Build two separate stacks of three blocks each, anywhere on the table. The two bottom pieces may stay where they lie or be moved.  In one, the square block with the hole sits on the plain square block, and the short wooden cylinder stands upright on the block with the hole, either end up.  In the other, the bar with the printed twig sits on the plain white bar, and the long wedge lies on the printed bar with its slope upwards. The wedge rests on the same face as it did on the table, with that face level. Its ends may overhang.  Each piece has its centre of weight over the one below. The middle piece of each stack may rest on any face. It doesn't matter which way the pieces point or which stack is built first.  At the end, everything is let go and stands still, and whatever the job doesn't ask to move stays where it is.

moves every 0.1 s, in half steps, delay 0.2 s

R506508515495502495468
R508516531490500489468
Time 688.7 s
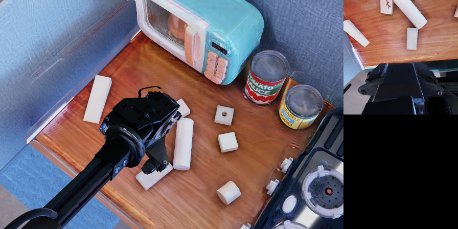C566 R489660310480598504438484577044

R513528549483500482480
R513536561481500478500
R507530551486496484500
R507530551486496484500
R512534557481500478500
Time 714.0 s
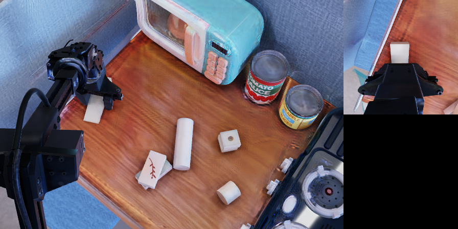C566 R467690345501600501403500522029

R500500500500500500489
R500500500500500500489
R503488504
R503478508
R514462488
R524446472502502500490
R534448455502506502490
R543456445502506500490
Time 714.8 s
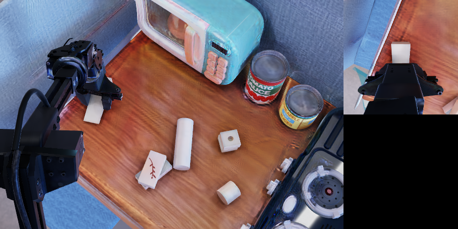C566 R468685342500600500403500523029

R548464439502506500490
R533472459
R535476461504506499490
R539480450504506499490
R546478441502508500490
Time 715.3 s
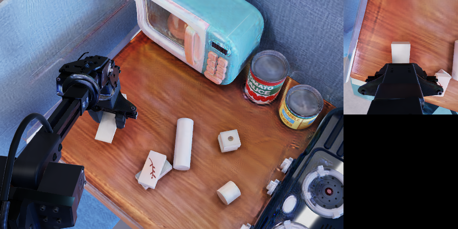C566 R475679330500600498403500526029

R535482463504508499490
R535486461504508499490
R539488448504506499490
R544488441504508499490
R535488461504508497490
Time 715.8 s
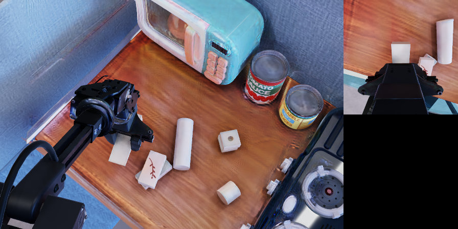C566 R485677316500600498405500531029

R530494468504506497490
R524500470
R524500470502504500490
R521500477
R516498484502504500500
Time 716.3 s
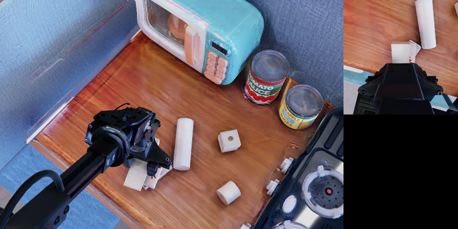C566 R490677308499600498406500534019

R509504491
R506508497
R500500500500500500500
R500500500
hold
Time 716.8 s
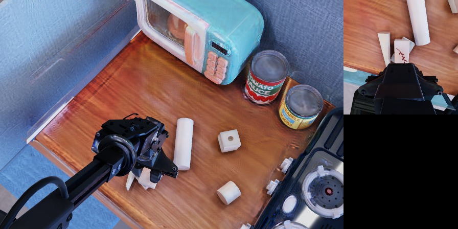C566 R492678307500600499406500535018

hold
R498496516502498500520
R495494535502498498520
R493494548502494498512
R489494548500492500500
R490498530
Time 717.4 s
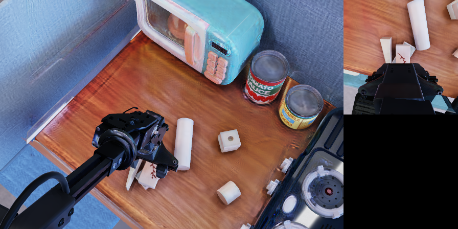C566 R491677312501600501406500534037

R491498525500496500500
R494498527500496500500
R494498529500494500500
R495500521
R494500517
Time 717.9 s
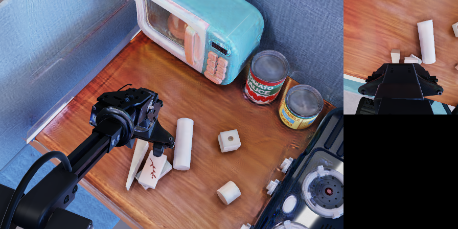C566 R490677320501600502404500530037

R494500517
R496502515500498498500
R496502515
R496502515
R497500510
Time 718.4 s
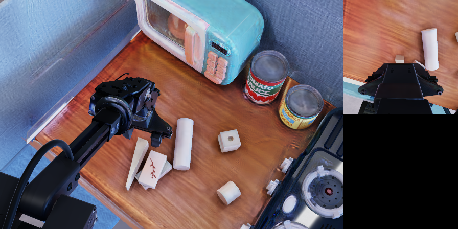C566 R489677323501600502404500529037

hold
hold
hold
R498510500500502500500
R498524498500508502500
R495534497498512502500
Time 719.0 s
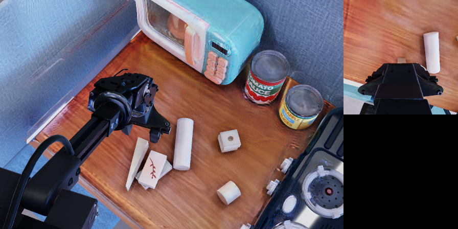C566 R489677325501600502405500530037

R495538497500512500500
R495534497500508500500
R495530497
R498520498
R500516498
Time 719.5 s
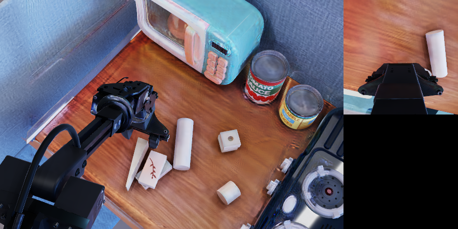C566 R489685325501600502407501536037

R500508498500500502471
R500504498500500500471
R500502498500500500482
R500502498500500500490
R498502498500500500490
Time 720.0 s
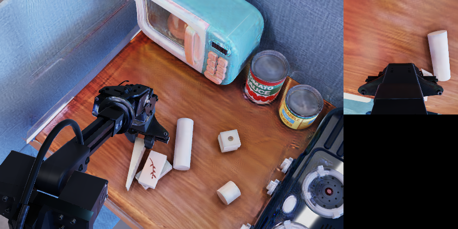C566 R488686325501600501407501536019

R500502498500500500490
R498492512
R496484527
R488482530503500508490
R483480525506500515490
R480484519510500527490
R481486521515500534490
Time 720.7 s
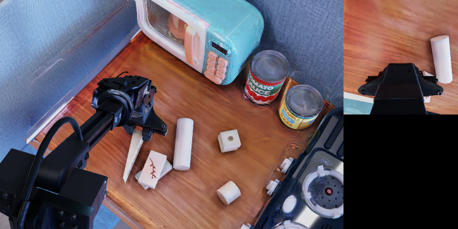C566 R486684329496600503407495537019

R483486521515502536490
R486490518513504537490
R484492518513504537490
R482494517513504537490
R491496509507502523490
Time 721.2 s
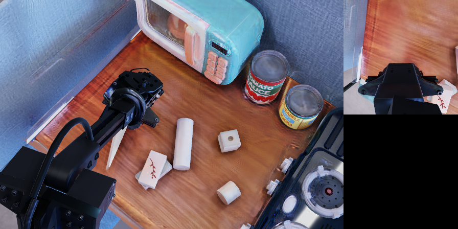C566 R479681334462591516415459533019

R495498509507502519490
R490498512509502523490
R490500512509502523490
R497500507506502513490
R499502504503502510490
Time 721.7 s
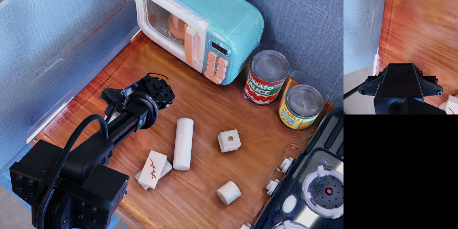C566 R475682336447582522424443530019

R499506504504500512490
R498512502504500512490
R502510502503502510490
R502502502503502506490
hold
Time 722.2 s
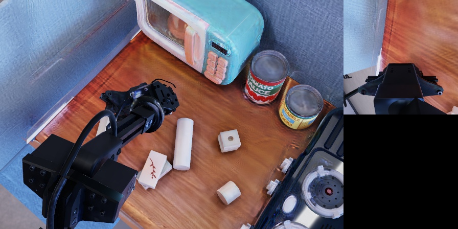C566 R475684337441577525429436529019

hold
hold
hold
hold
hold
hold
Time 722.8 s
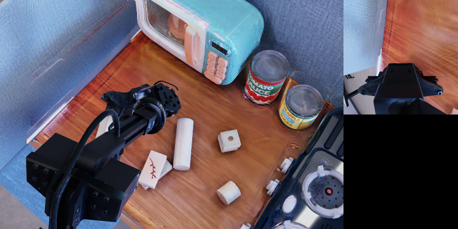C566 R475684337440576525430435529019

hold
R502504500
R500508500
R500508500500500500514
R500506500500500500513
R502502502500500500510
hold
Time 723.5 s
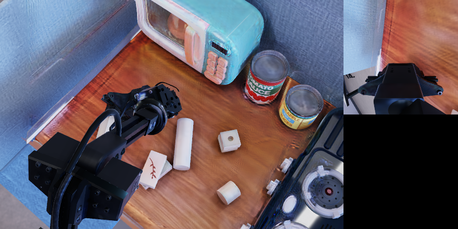C566 R475685337439576525430434528030

hold
hold
R512500496
R521500491
R531498488
R535496487
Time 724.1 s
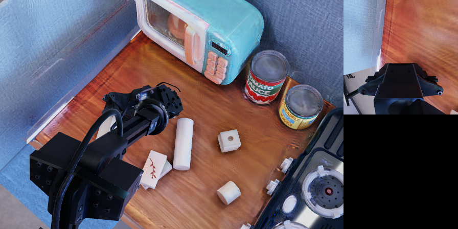C566 R476685336439575526431434529030

R525492488494500483500
R515486492487500467500
R503484493486500462519
R491476495490496459519
R485478492488496459511
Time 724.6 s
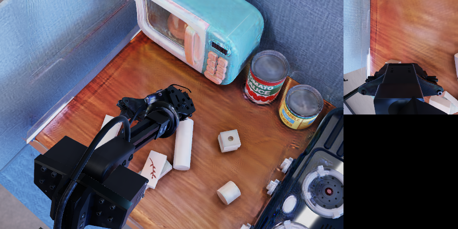C566 R483683333455587519420451536043

R480482489488496461500
R476486487489494463500
R474488488489494467500
R477490491495494477500
R479492493497496482500
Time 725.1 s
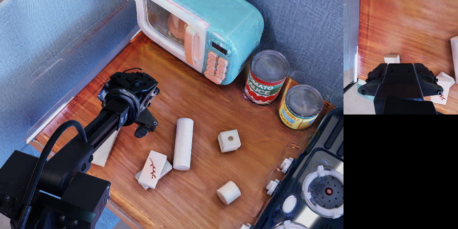C566 R480681330482598506410481539049

R483496492497498482500
R483496492498496484500
R483494494498496484500
R485494494496496484500
R487496496498496488500
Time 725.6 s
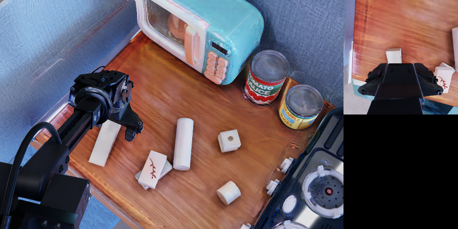C566 R477681328496600502408495539049

R492496497501496494500
R494496499
R498496500
R498496500
R498496500
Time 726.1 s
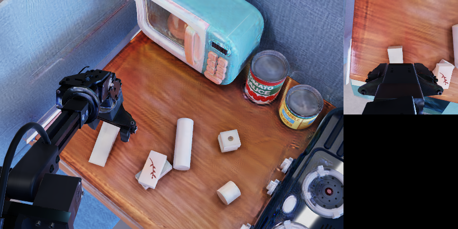C566 R475680328500600500408500538049

R498496500
R498496500
hold
hold
hold
R496514499500496500500
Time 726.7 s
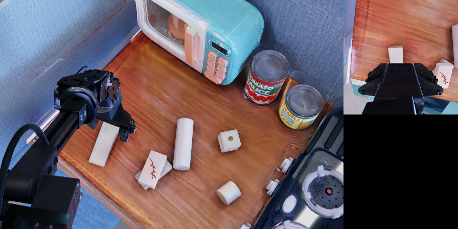C566 R475680328501600501407500537049

R492526499498494502500
R488536498496492503500
R486542498496490503500
R489542495496492501500
R495536495
R497526496
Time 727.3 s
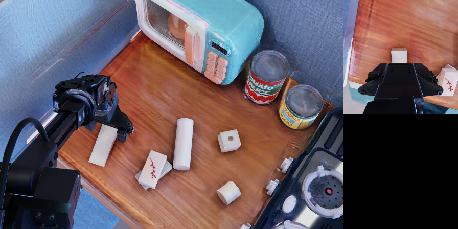C566 R473686328501600503405500532049

R498520498
R500512498498500502468
R499510496498500502468
R500506498498500500480
R499506496496500501489
